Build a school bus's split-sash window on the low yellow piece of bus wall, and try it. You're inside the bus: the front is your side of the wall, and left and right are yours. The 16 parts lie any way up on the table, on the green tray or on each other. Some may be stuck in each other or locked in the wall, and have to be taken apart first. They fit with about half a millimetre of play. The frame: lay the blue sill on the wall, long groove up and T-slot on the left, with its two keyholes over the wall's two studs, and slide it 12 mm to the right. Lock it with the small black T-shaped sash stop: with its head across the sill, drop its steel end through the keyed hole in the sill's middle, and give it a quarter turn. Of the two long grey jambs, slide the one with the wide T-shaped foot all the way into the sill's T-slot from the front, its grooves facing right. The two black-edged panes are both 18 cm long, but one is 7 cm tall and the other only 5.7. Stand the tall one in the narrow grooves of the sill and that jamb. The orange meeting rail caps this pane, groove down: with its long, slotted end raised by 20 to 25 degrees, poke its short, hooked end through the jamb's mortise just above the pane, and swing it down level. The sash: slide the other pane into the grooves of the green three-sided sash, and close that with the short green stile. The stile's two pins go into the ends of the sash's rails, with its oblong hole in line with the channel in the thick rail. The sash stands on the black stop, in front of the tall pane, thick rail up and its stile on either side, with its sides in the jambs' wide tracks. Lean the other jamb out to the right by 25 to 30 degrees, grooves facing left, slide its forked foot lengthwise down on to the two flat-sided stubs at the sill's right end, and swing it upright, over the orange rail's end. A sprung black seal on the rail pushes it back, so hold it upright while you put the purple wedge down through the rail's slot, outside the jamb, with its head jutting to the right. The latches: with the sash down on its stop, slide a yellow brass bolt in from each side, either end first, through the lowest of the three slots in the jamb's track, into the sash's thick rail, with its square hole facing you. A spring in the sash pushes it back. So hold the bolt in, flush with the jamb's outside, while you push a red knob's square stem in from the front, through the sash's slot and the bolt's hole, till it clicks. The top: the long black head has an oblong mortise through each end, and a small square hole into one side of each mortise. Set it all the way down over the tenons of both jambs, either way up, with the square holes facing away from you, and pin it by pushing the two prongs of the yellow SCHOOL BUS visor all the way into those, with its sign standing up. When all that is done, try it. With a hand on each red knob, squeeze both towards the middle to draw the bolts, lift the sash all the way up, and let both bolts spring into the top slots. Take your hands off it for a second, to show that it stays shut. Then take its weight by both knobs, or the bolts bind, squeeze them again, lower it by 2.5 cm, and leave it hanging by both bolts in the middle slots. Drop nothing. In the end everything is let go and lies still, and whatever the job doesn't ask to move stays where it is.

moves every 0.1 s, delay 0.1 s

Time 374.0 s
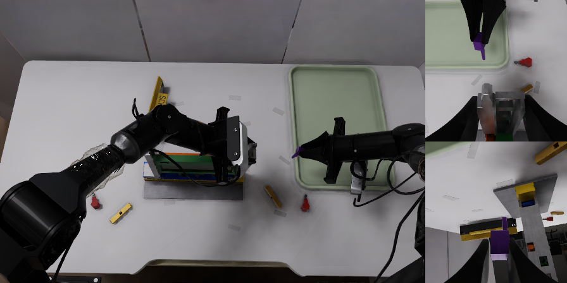C568 R556701322426565515470489405014 L526686317579562499498501400036

R488493499501495497490 L492498500500500493490
R476485498502490494490 L491498500499500493490
R466479498503487492490 L491499500499500493490
R464475499504487491490 L491499500499501493490
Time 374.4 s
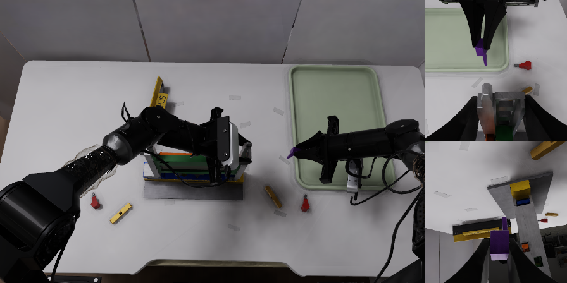C568 R549699321427568510478491403014 L523686317583556499498501400036

R477483500503492493490 L494499500500501495490
R478483499504493493490 L494499500500500495490
R477482499504493493490 L494499499500500495490
R480484500504494494490 L494499499499501495490
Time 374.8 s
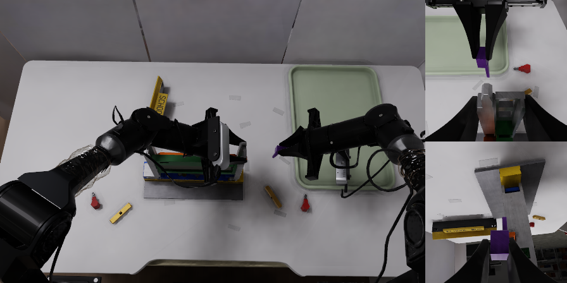C568 R541694320431572504487494401014 L521685317586551499498501400036

R481485500504495495490 L497499499499501497490
R482487500505496495490
R484488501505497495490
R486488502505497496490
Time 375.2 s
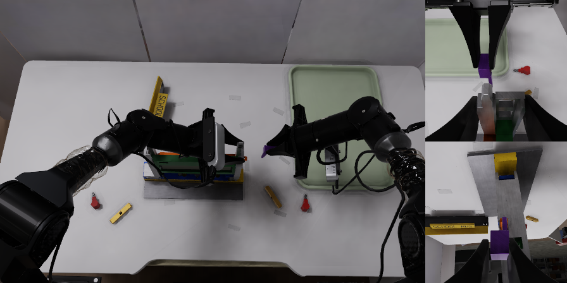C568 R533690319435576502494497400014 L520685317587549499499501400036

R490490503504498497490
R492493503504499497490
R492495503504499498490
R492496504504499498490
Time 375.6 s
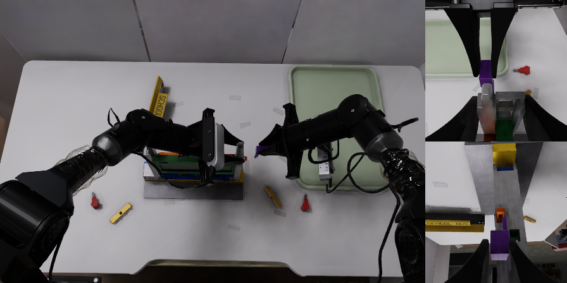C568 R529689318436577501497499400014 L520685317587549499498501400036

R492496504503499498490
R492496504503500498490
R495497504503500498490
R498497505503500499490
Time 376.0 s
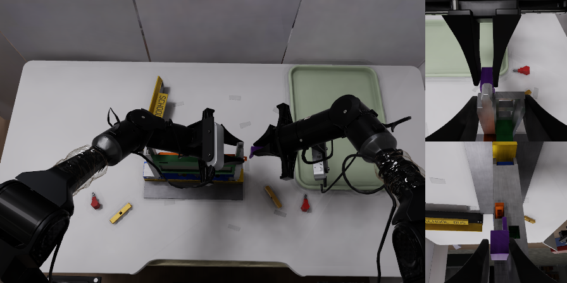C568 R526689318437578501498500400014 L520685317587549499498501400036

R500497505
R501497505
R501497505
R501497505
R501497505
R501497505
R500497504
R500498503
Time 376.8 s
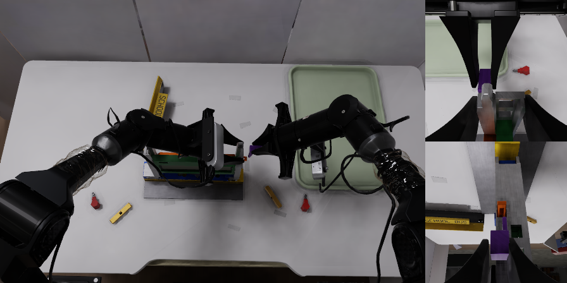C568 R526689319437578503498501400014 L520685317587549498498501400036

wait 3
R497501500
R494502499500500499490
R494503499
R494504499
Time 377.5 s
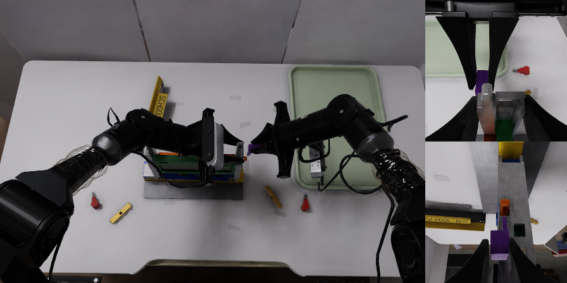C568 R525689319438578503498503400014 L520685317587549498498501400036

R494506500499501498490
R495506500
R497508500
R498509500
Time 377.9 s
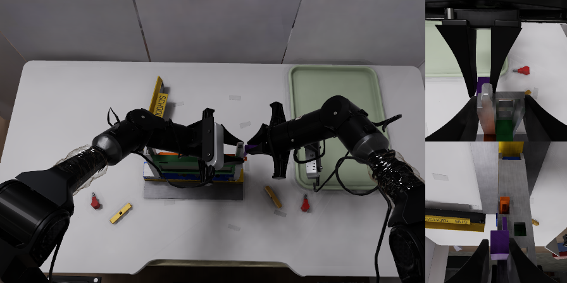C568 R523689319439579504498503400014 L520685317587549498498501400036

R499508500
R499507499
R500506499
R500506498
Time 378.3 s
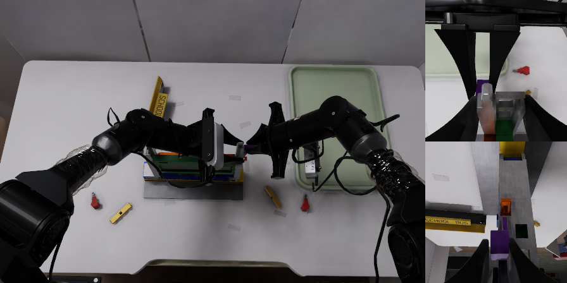C568 R523690319439579504498504400014 L520685317587549498498501400036

R500506498
R500506498
R500506498
R500506498
R500505498
R500504498
R500502499
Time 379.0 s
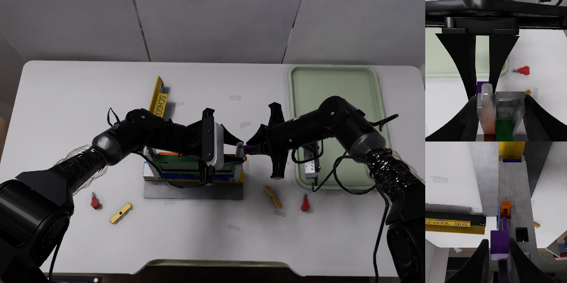C568 R523691319439579503498502400014 L520685317587549498498501400036

hold
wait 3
R500502499
R499503499499499500490
R499503499
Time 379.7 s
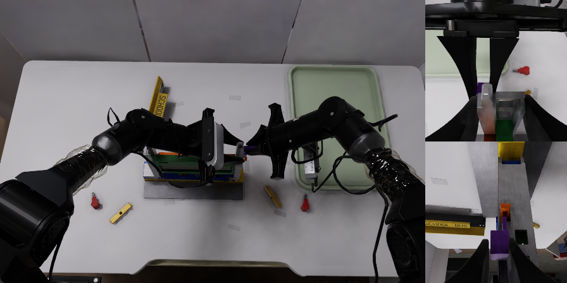C568 R523692319440580503498502400014 L520685317587549498498501400036

hold
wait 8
R500500500
R499502500
R499504500
